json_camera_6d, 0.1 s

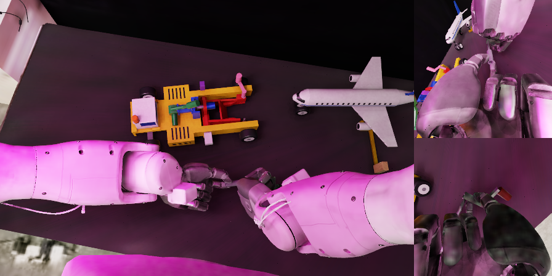R 157 118 750, 48 -26 84, 88 15 -46, 12, tips -43 -86 195, -42 -106 195, -26 -78 97, -6 -81 91, 13 -87 80. L 52 102 727, 99 7 12, -13 64 76, 9, tips -45 89 189, -46 106 189, -28 80 95, -8 83 91, 11 89 80. Camera 802, 0 -30 -95
{"right": {"position": [0.157, 0.118, 0.750], "rotation": [0.008, -0.954, -0.299, 0.876, 0.151, -0.458], "gripper": 0.012, "thumb": [-0.043, -0.086, 0.195], "index": [-0.042, -0.106, 0.195], "middle": [-0.026, -0.078, 0.097], "ring": [-0.006, -0.081, 0.091], "little": [0.013, -0.087, 0.080]}, "left": {"position": [0.052, 0.102, 0.727], "rotation": [0.026, 0.766, -0.643, -0.134, 0.640, 0.757], "gripper": 0.009, "thumb": [-0.045, 0.089, 0.189], "index": [-0.046, 0.106, 0.189], "middle": [-0.028, 0.080, 0.095], "ring": [-0.008, 0.083, 0.091], "little": [0.011, 0.089, 0.080]}}

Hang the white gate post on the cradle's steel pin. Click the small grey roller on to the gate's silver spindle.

{"right": {"position": [0.157, 0.118, 0.750], "rotation": [0.009, -0.954, -0.299, 0.876, 0.152, -0.458], "gripper": 0.000, "thumb": [-0.043, -0.086, 0.195], "index": [-0.042, -0.106, 0.195], "middle": [-0.026, -0.078, 0.097], "ring": [-0.006, -0.081, 0.091], "little": [0.013, -0.087, 0.080]}, "left": {"position": [0.056, 0.102, 0.728], "rotation": [0.027, 0.766, -0.642, -0.134, 0.639, 0.757], "gripper": 0.000, "thumb": [-0.045, 0.089, 0.188], "index": [-0.046, 0.106, 0.189], "middle": [-0.028, 0.080, 0.095], "ring": [-0.009, 0.083, 0.091], "little": [0.011, 0.089, 0.080]}}
